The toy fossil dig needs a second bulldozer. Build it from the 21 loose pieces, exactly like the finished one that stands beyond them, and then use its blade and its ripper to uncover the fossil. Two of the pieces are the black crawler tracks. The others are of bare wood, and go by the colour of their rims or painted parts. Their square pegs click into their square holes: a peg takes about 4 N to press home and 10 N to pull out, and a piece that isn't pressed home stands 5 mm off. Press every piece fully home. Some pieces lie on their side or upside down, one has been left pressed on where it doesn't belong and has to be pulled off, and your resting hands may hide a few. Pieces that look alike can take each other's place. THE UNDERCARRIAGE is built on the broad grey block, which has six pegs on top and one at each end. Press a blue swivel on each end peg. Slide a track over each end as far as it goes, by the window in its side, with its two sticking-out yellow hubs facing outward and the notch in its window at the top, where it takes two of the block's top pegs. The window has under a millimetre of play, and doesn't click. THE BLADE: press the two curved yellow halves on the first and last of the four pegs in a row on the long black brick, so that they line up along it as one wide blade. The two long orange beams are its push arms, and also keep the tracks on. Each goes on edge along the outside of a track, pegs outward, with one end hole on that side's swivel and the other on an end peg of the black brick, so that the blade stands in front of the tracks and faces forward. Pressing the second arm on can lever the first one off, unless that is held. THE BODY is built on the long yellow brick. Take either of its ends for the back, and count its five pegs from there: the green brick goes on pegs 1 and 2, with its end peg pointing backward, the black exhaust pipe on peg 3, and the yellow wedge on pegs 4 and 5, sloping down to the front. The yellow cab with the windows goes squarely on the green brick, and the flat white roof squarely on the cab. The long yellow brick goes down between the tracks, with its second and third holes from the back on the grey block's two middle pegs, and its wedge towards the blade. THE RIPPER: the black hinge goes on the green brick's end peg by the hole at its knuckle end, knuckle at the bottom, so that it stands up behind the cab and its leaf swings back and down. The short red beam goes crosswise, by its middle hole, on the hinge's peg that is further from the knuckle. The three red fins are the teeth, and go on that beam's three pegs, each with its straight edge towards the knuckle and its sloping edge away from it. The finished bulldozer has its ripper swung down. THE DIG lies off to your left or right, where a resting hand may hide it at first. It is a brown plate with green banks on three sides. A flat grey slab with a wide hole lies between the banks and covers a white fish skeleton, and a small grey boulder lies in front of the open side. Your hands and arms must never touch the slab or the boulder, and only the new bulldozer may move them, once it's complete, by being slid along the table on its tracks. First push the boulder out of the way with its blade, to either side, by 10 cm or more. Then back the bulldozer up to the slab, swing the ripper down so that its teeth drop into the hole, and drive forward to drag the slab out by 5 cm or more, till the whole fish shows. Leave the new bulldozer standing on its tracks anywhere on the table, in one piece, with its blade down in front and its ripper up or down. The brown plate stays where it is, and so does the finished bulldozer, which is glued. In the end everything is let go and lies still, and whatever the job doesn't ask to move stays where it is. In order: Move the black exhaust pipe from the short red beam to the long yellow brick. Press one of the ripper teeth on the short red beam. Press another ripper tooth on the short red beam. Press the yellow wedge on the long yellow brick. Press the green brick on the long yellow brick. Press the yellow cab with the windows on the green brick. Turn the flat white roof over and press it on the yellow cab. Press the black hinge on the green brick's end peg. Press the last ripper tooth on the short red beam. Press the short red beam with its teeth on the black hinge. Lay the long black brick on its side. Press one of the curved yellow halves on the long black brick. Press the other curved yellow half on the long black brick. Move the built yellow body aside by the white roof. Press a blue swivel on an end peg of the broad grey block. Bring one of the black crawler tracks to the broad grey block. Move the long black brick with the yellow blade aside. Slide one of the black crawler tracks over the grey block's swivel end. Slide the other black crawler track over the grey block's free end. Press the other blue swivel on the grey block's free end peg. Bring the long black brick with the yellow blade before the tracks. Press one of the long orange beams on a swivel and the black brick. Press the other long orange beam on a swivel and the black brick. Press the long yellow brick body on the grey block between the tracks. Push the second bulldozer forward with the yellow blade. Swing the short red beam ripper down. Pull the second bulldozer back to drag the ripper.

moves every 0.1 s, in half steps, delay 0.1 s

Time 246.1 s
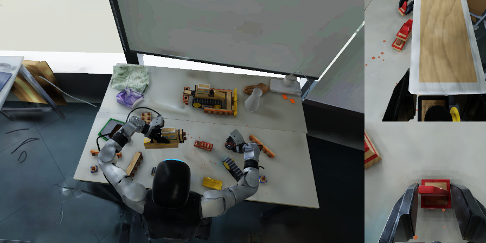C560 R561773378457573553579502561040e567725311 L486735364584551483496473404032e427705331

R509502495
R508502498
R510500499
R510500497
R508500499
R508500499
R515488489
R523474480
